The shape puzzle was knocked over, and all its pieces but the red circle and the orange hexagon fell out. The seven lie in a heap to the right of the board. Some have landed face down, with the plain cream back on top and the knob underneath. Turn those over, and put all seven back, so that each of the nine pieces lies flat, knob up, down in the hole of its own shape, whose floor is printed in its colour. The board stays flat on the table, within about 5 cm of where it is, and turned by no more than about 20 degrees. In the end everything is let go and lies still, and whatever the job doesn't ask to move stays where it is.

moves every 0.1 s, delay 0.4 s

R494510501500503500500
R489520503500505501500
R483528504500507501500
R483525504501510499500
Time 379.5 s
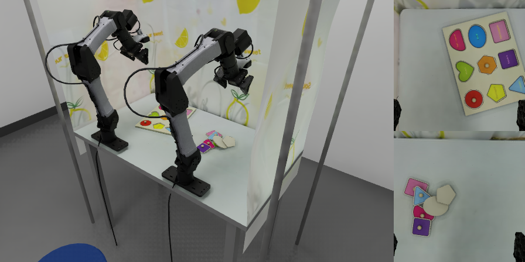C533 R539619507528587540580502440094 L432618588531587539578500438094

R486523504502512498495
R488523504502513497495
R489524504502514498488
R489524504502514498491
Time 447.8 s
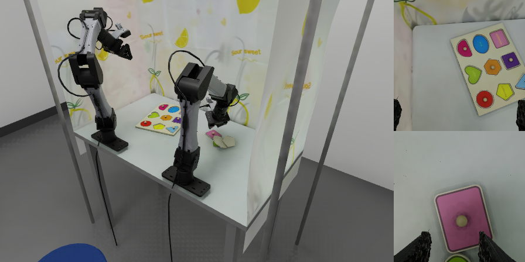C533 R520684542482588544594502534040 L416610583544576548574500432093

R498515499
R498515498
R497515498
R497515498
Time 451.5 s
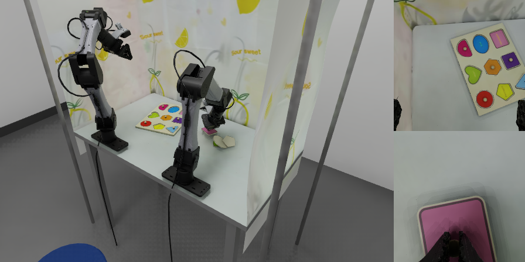C533 R514690549480585548594504533010 L416610583544576548574500432093

R493488535498524500491
R493491533498524500491
R492491533498524500491
R491490533498524499491
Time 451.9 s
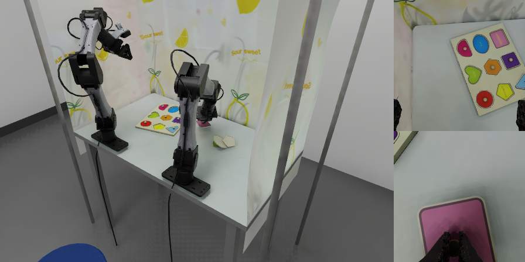C533 R507685558486586549598506518010 L416610583544576548574500432093

R491491533498524499491
R491492532498524499491
R492494530497524499491
R492494529497523499491
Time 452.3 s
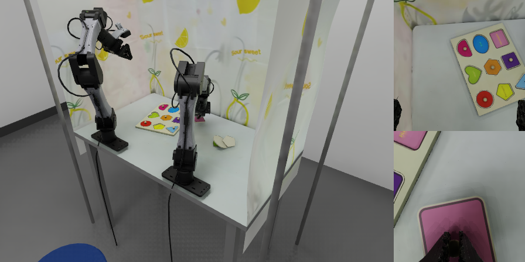C533 R501684568492587549600509501010 L416610583544576548574500432093

R491495529498523499491
R490495528498523498491
R490496527498523498491
R491496527497523498491
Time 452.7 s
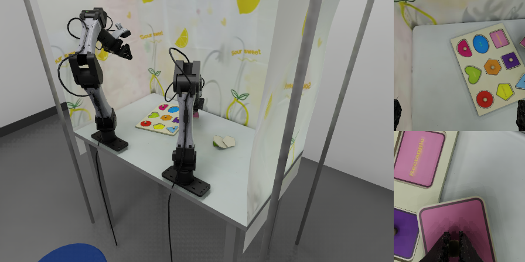C533 R495683578498588548598511485010 L416610583544576548574500432093

R493496524497522498491
R494496522497521497491
R495497517497520497491
R495498516497519497491
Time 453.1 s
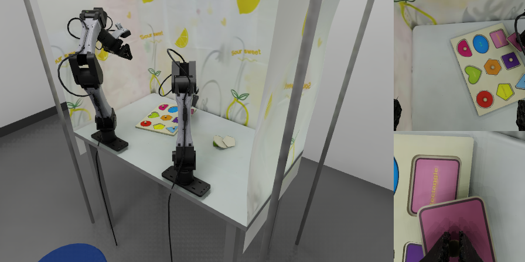C533 R489684588503589546594513469010 L416610583544576548574500432093

R496502513497516497491
R499506511497514496491
R502505504497511495491
R505507501498508495491
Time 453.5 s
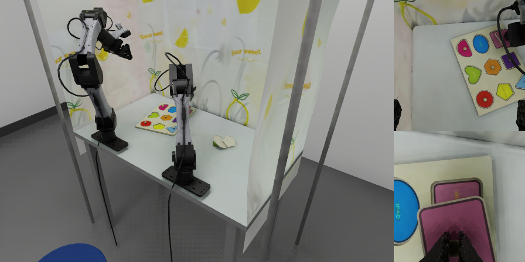C533 R484684596508590544588514455010 L416610583544576548574500432093

R506506501499506495491
R506504503500505495491
R506506503500505495491
R507506504501504494491
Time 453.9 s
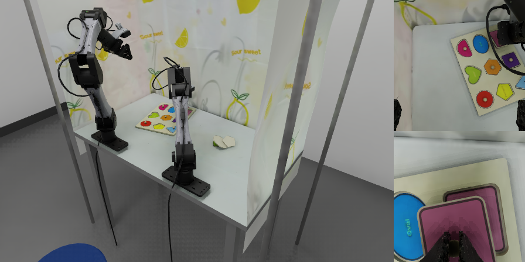C533 R481686600511591540583514447010 L416610583544576548574500432093

R507504504502504494491
R507505505502504494491
R507508504502504495491
R507508503502504495491
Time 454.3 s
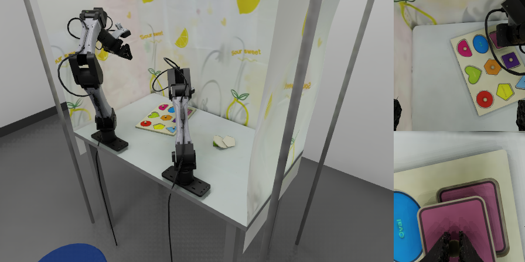C533 R481689600511592538583513445010 L416610583544576548574500432093

R507507503501504495491
R507504503501504495491
R507502504502504495491
R507501505502504495491
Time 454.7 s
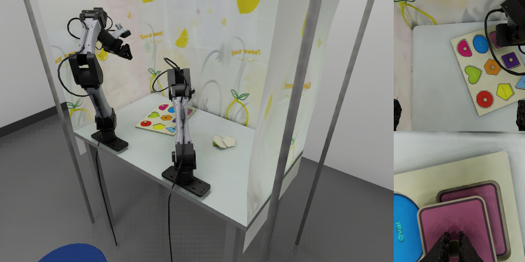C533 R481690600512591539583513445010 L416610583544576548574500432093

R507501504502504495491
R506501503502503495491
R504500503501502497491
R502500502
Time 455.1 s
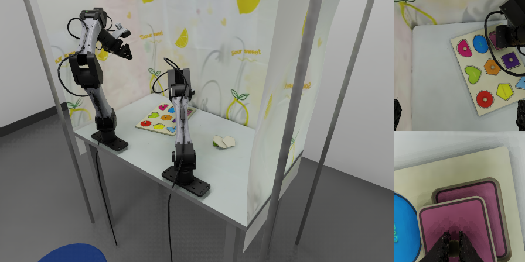C533 R481691600512592538582512445010 L416610583544576548574500432093

hold
R499498501
R499499501
R499498501
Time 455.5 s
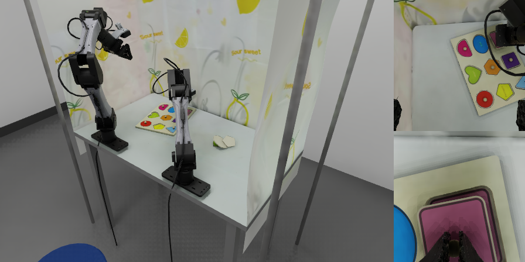C533 R483692601516591539581510443010 L416610583544576548574500432093

hold
hold
R499499499
R499499499
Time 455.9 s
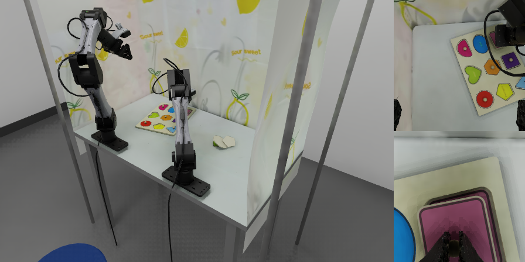C533 R483692601517590539581509442010 L416610583544576548574500432093

R499499499
R501501499
R503502500499499500491
R504503500
R506502501499498499491
R508501500
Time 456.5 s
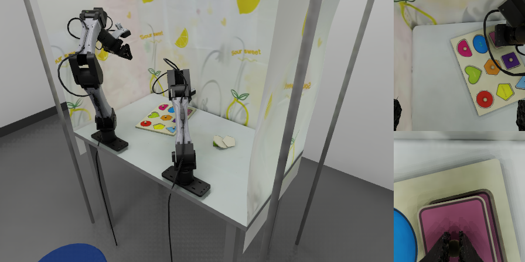C533 R483692601517590540581510442010 L416610583544576548574500432093

R509501500
R509499500
R510498500
R510498500
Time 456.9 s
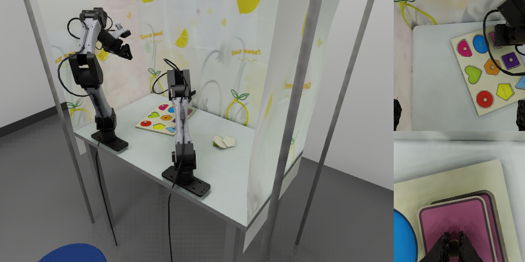C533 R483692602517590540581510443010 L416610583544576548574500432093

R509499500
R508500499
R506500499
R506500499
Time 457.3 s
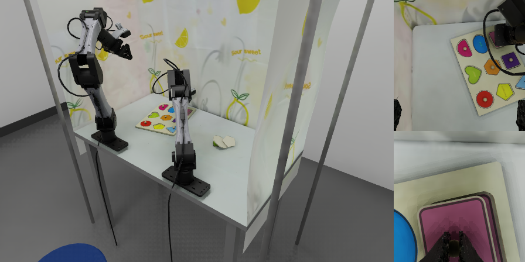C533 R484692602517590540582509443010 L416610583544576548574500432093

R506500499
R504500499
hold
hold
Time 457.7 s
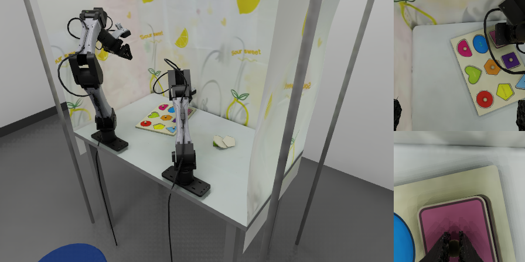C533 R485691602518590540582509444010 L416610583544576548574500432093

hold
R498499499
R495499499
R494499498
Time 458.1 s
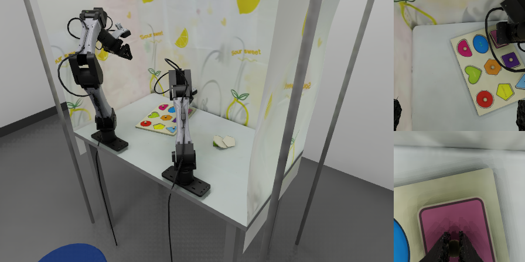C533 R486692602517590539583509444010 L416610583544576548574500432093

R493499498
R496501498
R499502498
R501502498
R502502498
R502502498
R504501498
R504501498
R504501498
R504501498
R504500498
R503500499
R503500499
R503500499
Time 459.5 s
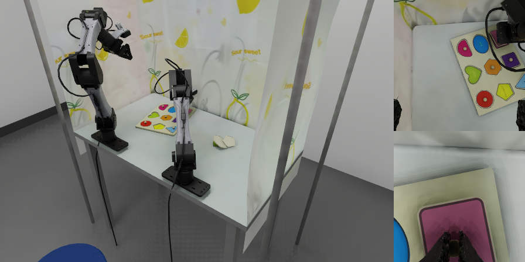C533 R486692602516591539583509445010 L416610583544576548574500432093

R503500499
R503500499
R503499499
R503500499
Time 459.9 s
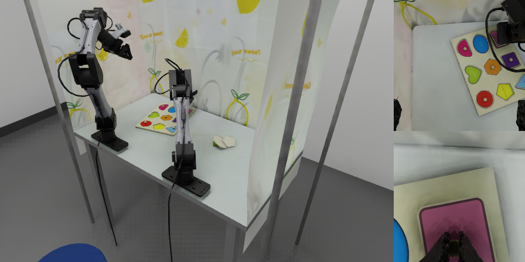C533 R486692602516590539583509445010 L416610583544576548574500432093

R503500499
R502500499
R502500498
R501500498
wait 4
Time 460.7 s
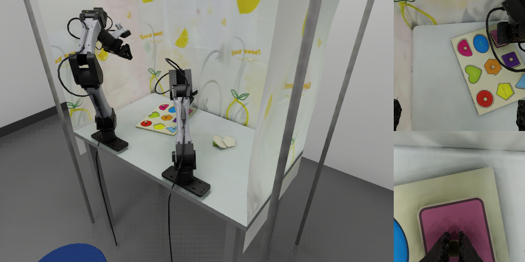C533 R486692602516590540583509445010 L416610583544576548574500432093

hold
hold
R500499499499501500514
R500499499499501500511
R500499500500501500509
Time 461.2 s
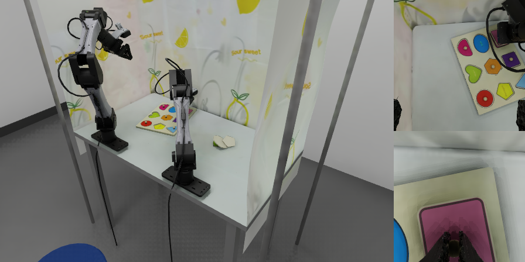C533 R486692602517590540583509444010 L416610583544576548574500432093

R496498503
R494497504
R495498504
R495497504501499501513
R495496504501499501513
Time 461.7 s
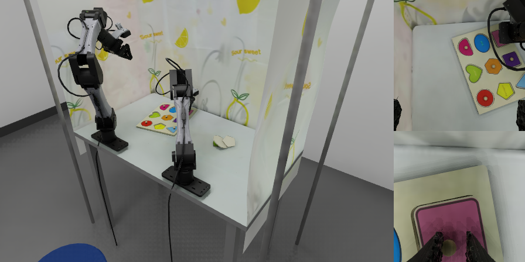C533 R488693600518591538582507443021 L416610583544576548574500432093

R496486504501499500508
R497476504
R501465499503497501500
R505459492503494501500
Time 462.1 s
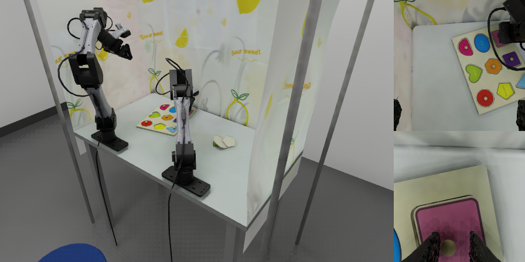C533 R488693600518591537582507443030 L416610583544576548574500432093

R509465481504492501500
R514470475505490501500
R516479476506489502500
R515485483509488503500
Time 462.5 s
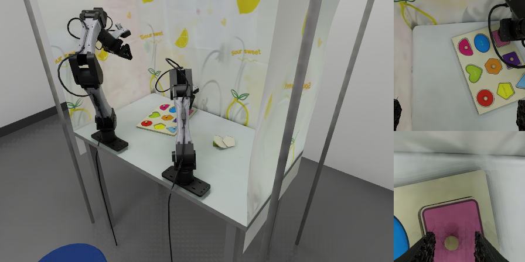C533 R488688600518591538582507443034 L416610583544576548574500432093

R512488487510487503506
R511487487511487503506
R510483490512486503509
R511482490513486503506
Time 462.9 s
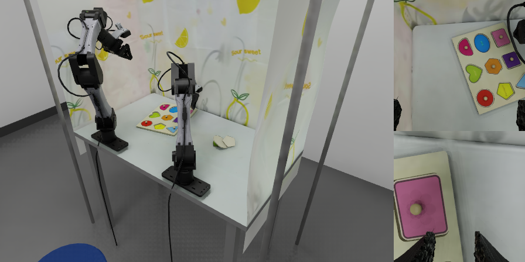C533 R494683589518592536584505447034 L416610583544576548574500432093

R511482489513486503509
R511484488512486503506
R511485488512486502508
R510485488512485502505
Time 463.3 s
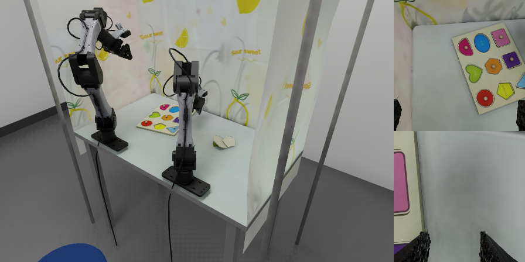C533 R501684579514591538588506453043 L416610583544576548574500432093

R510486487511485502509
R510485487511485502506
R511485486512485502509
R510486485512485502506
